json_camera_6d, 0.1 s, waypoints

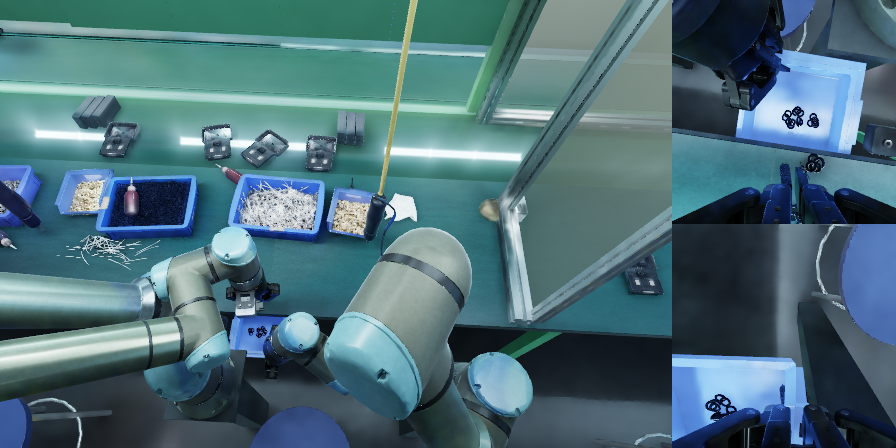R -178 345 1025, -35 44 83, -5 87 -49, 7. L -200 199 1004, -2 52 85, -100 7 -6, 6. Camera 1002, 1 -51 -86
{"right": {"position": [-0.178, 0.345, 1.025], "rotation": [0.934, 0.212, 0.287, -0.049, 0.872, -0.486], "gripper": 0.007}, "left": {"position": [-0.200, 0.199, 1.004], "rotation": [0.090, 0.852, -0.515, -0.996, 0.067, -0.063], "gripper": 0.006}}

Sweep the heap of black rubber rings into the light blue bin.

{"right": {"position": [-0.178, 0.345, 1.026], "rotation": [0.934, 0.213, 0.286, -0.051, 0.874, -0.484], "gripper": 0.000}, "left": {"position": [-0.201, 0.193, 1.003], "rotation": [0.103, 0.854, -0.511, -0.995, 0.081, -0.066], "gripper": 0.007}}
